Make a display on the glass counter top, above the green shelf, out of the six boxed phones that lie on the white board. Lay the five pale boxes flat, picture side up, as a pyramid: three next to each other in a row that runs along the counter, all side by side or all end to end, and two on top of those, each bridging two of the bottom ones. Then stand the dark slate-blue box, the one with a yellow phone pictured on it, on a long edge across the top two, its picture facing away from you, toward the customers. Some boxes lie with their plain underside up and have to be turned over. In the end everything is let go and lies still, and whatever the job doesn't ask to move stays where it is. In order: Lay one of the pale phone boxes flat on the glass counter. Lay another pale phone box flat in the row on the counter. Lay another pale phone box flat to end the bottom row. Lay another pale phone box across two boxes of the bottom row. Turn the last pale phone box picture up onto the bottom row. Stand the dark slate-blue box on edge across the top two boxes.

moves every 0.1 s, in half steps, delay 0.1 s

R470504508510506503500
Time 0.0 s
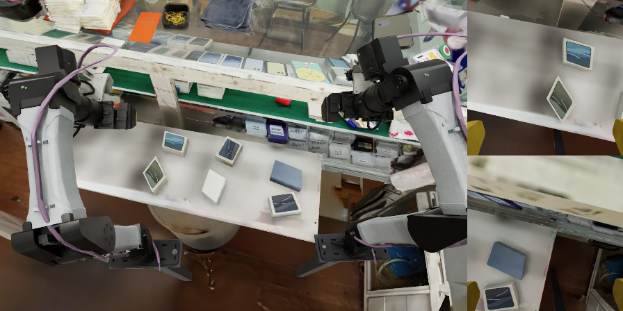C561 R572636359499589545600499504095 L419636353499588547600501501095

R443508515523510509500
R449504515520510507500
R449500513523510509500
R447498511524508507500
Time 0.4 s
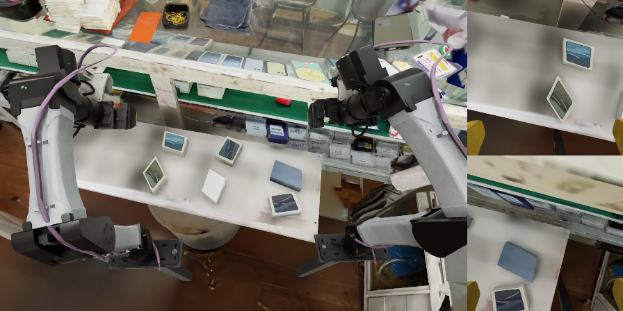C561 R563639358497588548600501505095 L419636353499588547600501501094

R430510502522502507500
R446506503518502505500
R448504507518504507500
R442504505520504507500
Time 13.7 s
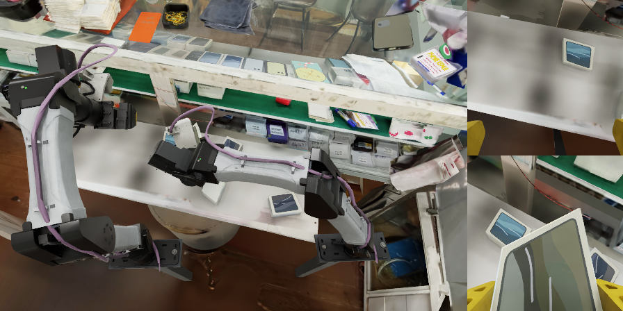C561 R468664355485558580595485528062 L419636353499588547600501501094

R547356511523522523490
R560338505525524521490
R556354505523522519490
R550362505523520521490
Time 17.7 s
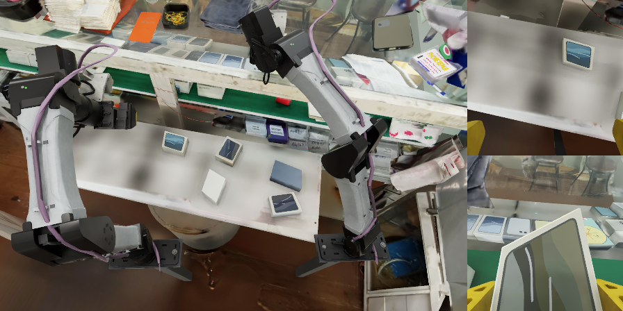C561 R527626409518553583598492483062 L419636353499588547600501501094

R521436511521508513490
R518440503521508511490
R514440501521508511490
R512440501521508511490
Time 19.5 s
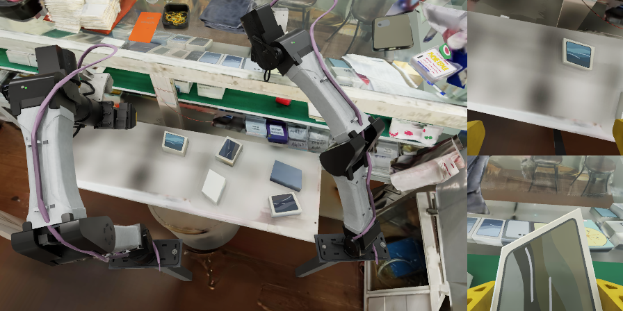C561 R527626411519553583598492483062 L419636353499588547600501501094

R516436497521508511490
R516440497521508511490
R516440497521508511490
R516440497519508511490
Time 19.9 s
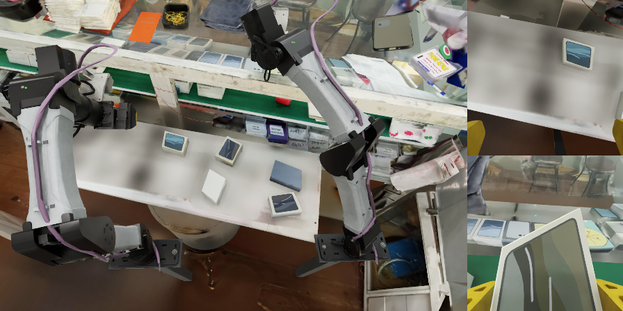C561 R527626411519552583598493483062 L419636353499588547600501501094

R516440495519508509490
R516438495519508509490
R516444495519508509490
R516448495517508509490
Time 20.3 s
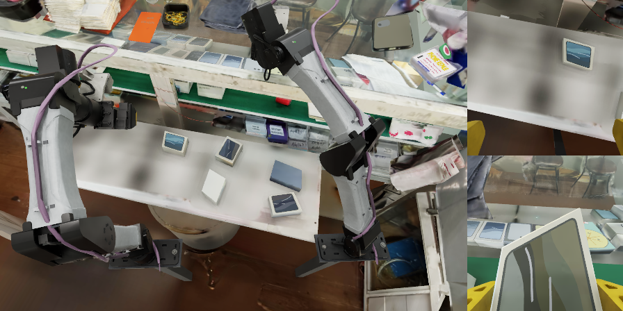C561 R527624411518552584598494483062 L419636353499588547600501501094

R516452497516508507490
R516450497516508507490
R516464501514508507490
R516476505512510507490
R516490507508510508490
R516492503509510510490
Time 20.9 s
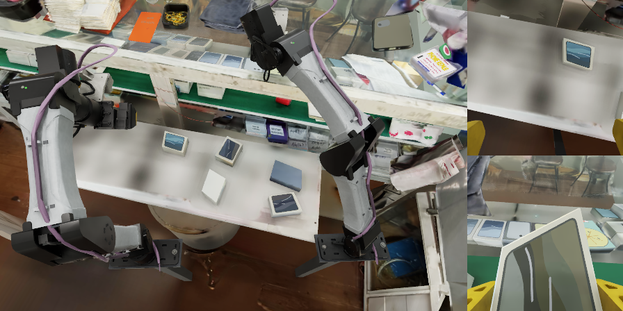C561 R527627411519553583598492482062 L419636353499588547600501501094

R514494501509510512490
R510500497507508514490
R510510493503506510490
R510518491498506508490
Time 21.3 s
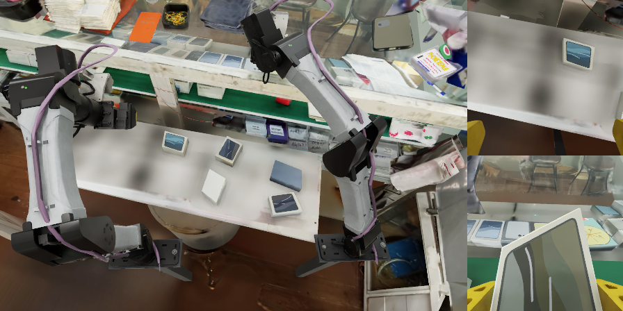C561 R528629412519552583598495480062 L419636353499588547600501501094

R510518493496504506490
R510516493496504502490
R508516494496502500525
R510516493494502500525
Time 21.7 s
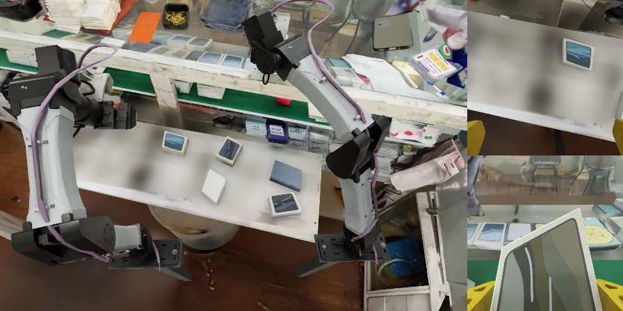C561 R528630412519551584598498479067 L419636353499588547600501501094

R510512491494502500519
R510506491
R510506491
R508504492
R508504492
R508504492
R514494463494510500500
R522484435492516500500
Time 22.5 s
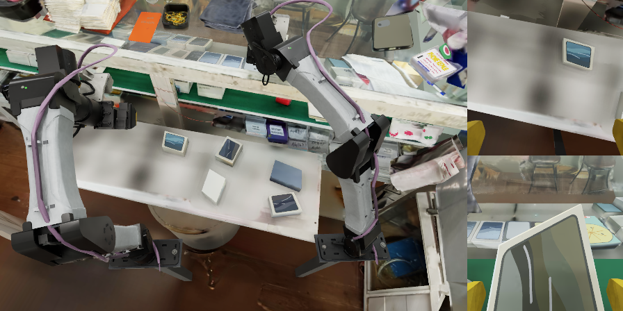C561 R528631412520552583598498478086 L419636353499588547600501501094

R524480425492520500500
R507478413496518502500
R491474406500514506500
R480474401505512510500
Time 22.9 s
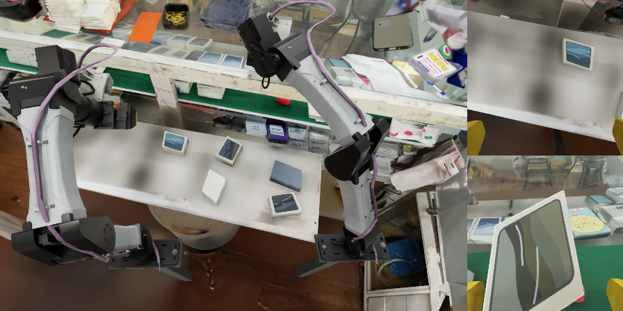C561 R527629405523554581596499473086 L419636353499588547600501501094

R494472424504512508500
R498484426504512508500
R496502426500512506500
R487514415498510504500
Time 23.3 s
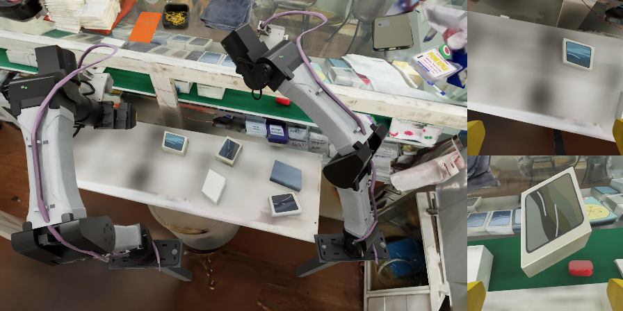C561 R521627393521555581596506471086 L419636353499588547600501501094

R488510427500508504500
R486524433498508502500
R487534443498510502500
R481542441496510502500
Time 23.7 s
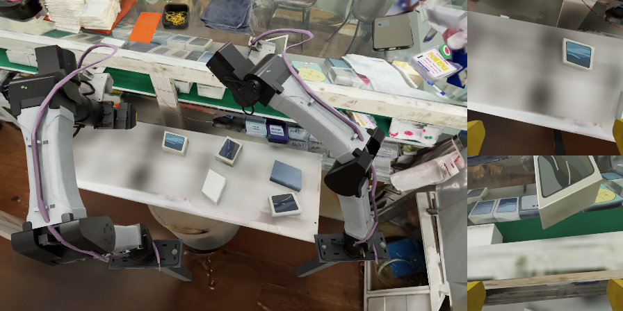C561 R514631384519556580595509472086 L419636353499588547600501501094

R485534449496508502500
R486550457494508498500
R488572469492510494500
R484592471488510493500
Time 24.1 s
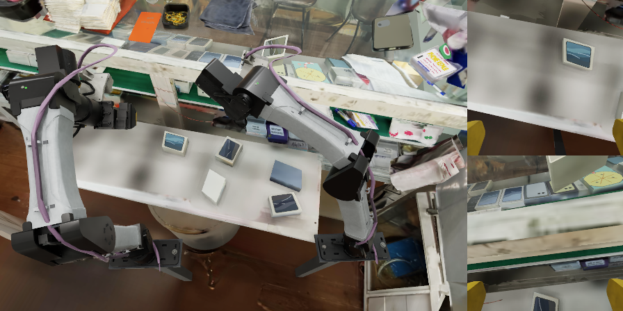C561 R508636378517559579595513470086 L419636353499588547600501501094

R485582477490508493500
R483588479490510493507
R485592481488512493507
R485604479486512493500
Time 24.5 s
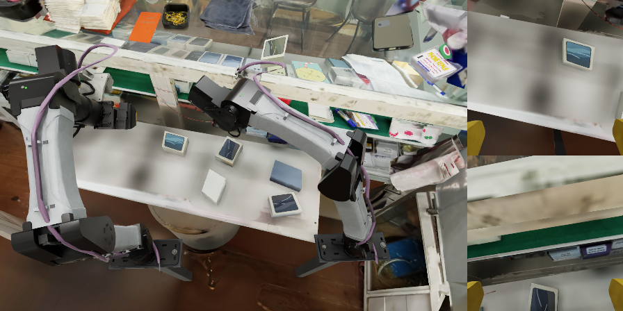C561 R505646376520561577594511467091 L419636353499588547600501501094

R491590478485510491500
R490592472485510491500
R488590469486510493500
R488600463483512491500
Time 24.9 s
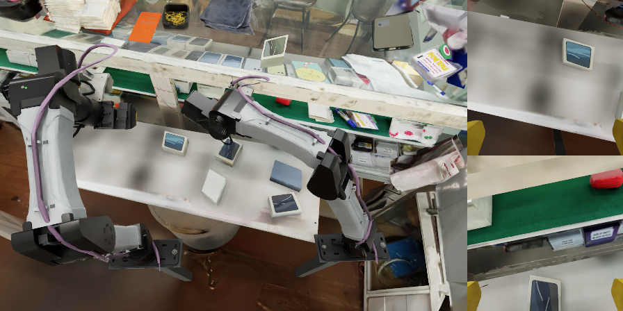C561 R501657376523564573592509463093 L419636353499588547600501501094

R494584464483510491500
R492584462485510491500
R486578459488508493500
R477580453488508493500
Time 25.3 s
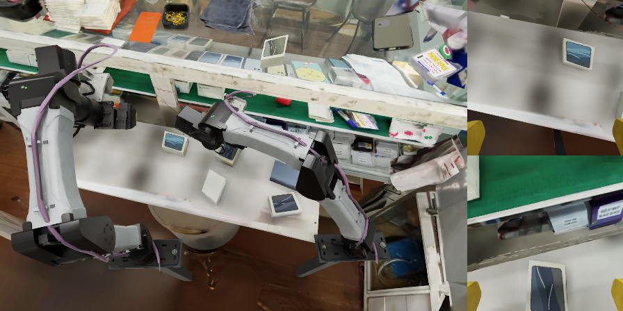C561 R497669373525568569591508459093 L419636353499588547600501501094

R484566459488506493500
R480566463490504493500
R478566469492504494500
R470566472494502496500
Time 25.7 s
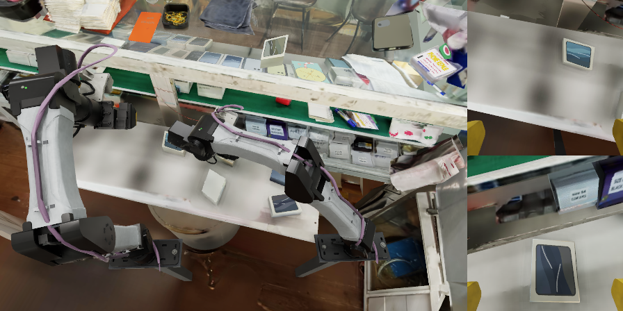C561 R490680369525570567590508458093 L419636353499588547600501501094

R478560471494500494500
R493558476494500492500
R505552486493502490500
R514554491495502488500
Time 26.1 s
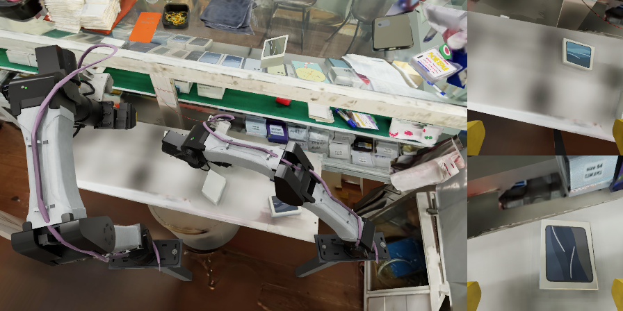C561 R485686367523571566591509459093 L419636353499588547600501501094

R517560489493502486500
R521554487493502484500
R525546487493502484500
R531540488493504482500
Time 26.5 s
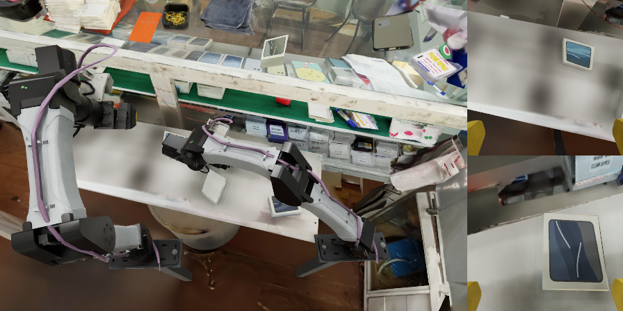C561 R484691368523571566591510459093 L419636353499588547600501501094

R535540488491504480500
R537538488491504480500
R539540488491504480500
R541538488491504480500
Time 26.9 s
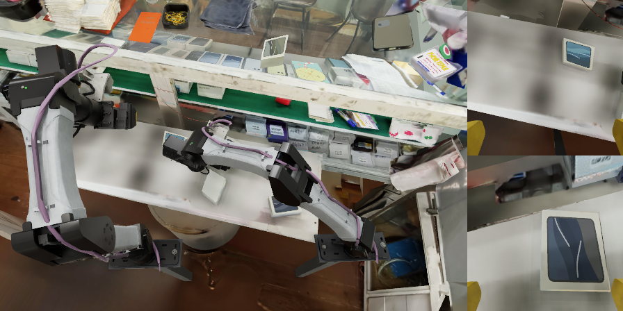C561 R484693367524572566591508459093 L419636353499588547600501501094

R539534490493504482500
R535526490493504484500
R531522490493504484500
R529516490493504486500
